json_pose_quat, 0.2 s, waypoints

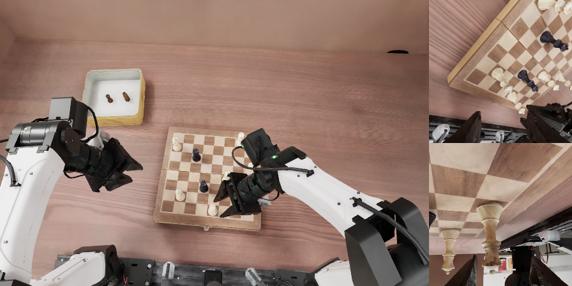R 168 -8 84, -29 63 -72, -94 -35 8, 36. L 213 199 171, 13 -46 -88, 66 -62 43, 36. Camera 2 -6 809, 42 3 -90, 7 -100 0
{"right": {"position": [0.168, -0.008, 0.084], "rotation": [0.184, -0.752, 0.541, 0.327], "gripper": 0.036}, "left": {"position": [0.213, 0.199, 0.171], "rotation": [0.247, 0.900, 0.358, -0.026], "gripper": 0.036}}

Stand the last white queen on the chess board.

{"right": {"position": [0.189, -0.029, 0.116], "rotation": [0.228, -0.735, 0.562, 0.303]}, "left": {"rotation": [0.246, 0.900, 0.358, -0.026]}}
